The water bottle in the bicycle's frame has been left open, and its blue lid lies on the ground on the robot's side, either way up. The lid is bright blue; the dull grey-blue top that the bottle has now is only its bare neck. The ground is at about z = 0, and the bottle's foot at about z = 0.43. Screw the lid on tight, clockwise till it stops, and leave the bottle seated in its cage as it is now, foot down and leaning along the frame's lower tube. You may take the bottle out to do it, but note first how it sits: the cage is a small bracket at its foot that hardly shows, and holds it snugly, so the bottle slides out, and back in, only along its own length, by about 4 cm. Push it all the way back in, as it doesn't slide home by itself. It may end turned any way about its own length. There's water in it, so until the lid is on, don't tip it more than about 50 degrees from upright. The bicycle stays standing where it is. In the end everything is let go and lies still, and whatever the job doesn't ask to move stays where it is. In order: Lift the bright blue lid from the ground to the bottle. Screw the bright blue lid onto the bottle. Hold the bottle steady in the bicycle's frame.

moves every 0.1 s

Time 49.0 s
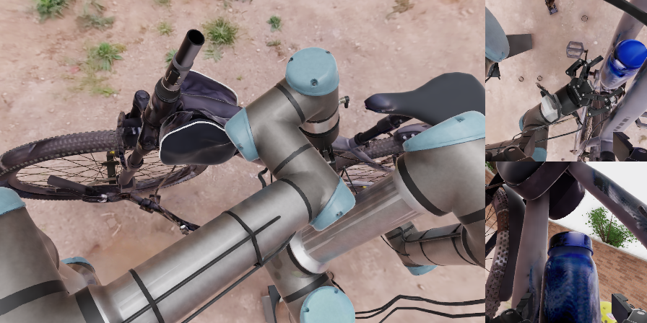C568 R546728346426489566561449560088 L556680326534594497485508598087

R531486457
R522489467
R515493478
R508496487
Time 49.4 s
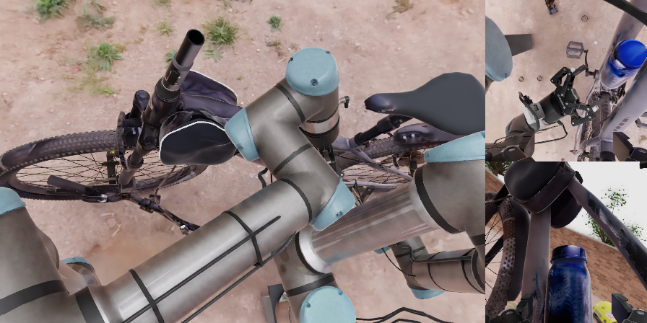C568 R551726338426489566561449560088 L556680326534594497485508598087

R504498494
R502499497
hold
hold
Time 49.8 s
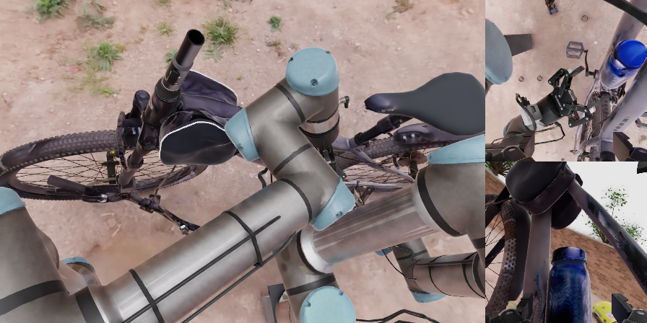C568 R552725337426490566561449560088 L556680326534594497485508598087

hold
hold
hold
hold
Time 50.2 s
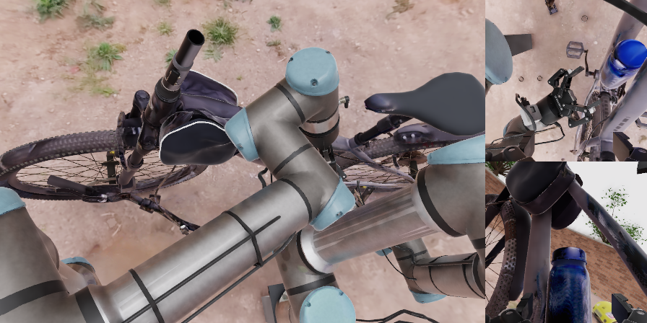C568 R552725337426490566561449560088 L556680326534594497485508598087

hold
hold
hold
hold
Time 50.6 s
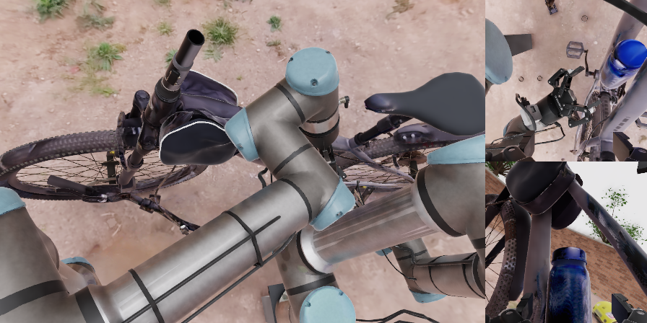C568 R552725337426490566561449560088 L556680326534594497485508598087

hold
hold
hold
hold
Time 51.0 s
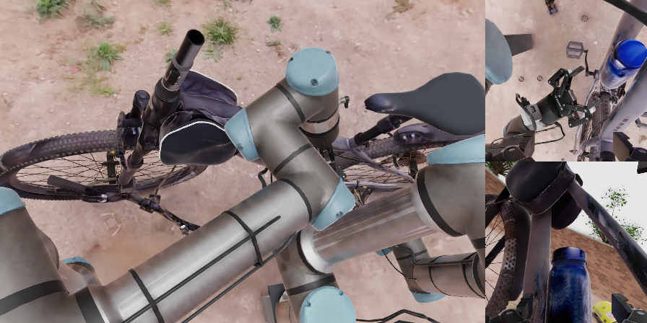C568 R552725337426490566561449560088 L556680326534594497485508598087

done
